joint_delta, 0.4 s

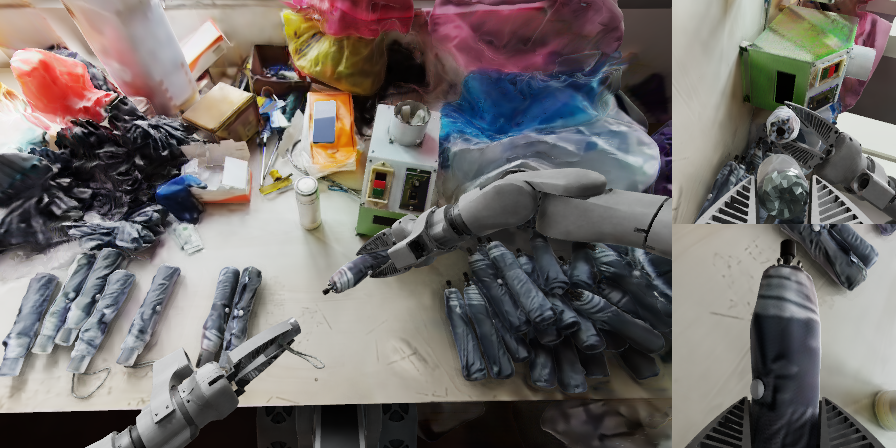R joints 47 -47 -144 -97 33 18 37, 499 -70 148, 4 54 -84, 78 51 36, 48. L joints 140 56 -30 -133 -145 28 -4, 334 104 207, 61 -76 -21, 33 0 95, 37. Camera 242 16 798, 48 -2 -88, -2 -100 1

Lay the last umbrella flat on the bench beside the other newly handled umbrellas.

R499500501500499500500457 L357591635532468430502463
